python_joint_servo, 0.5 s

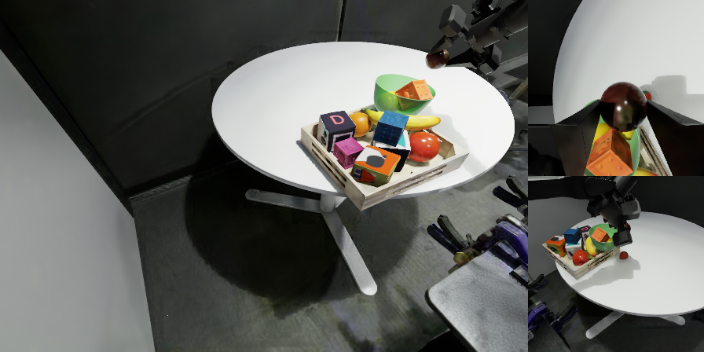R joints -19 131 130 -47 -21 33, 578 -134 185, 70 14 -70, -46 -67 -59, 49. Camera 148 554 482, 65 -25 -72, -43 -90 -8
arm.servo_j([-0.334, 2.292, 2.267, -0.828, -0.372, 0.577])
arm.gripper.move(0.049)

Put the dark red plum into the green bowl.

arm.servo_j([-0.189, 2.301, 2.286, -0.821, -0.345, 0.184])
arm.gripper.move(0.045)
